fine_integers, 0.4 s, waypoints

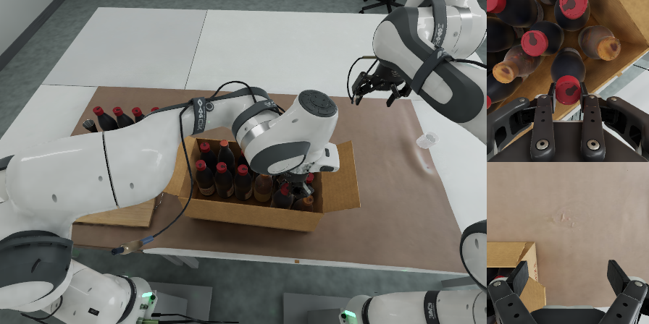R 550 -347 332, 0 -1 -100, -4 -100 1, 88. L 297 -96 233, -1 3 -100, -72 -69 -1, 32. Camera -7 -3 871, 52 5 -85, 7 -100 -1
55038,-34700,33185,31275,-675,51,8760,29689,-9638,23255,-28677,12287,261,3173

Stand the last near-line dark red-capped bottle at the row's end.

55038,-34699,33187,31275,-675,52,8760,29487,-9460,41639,-29036,12058,85,18
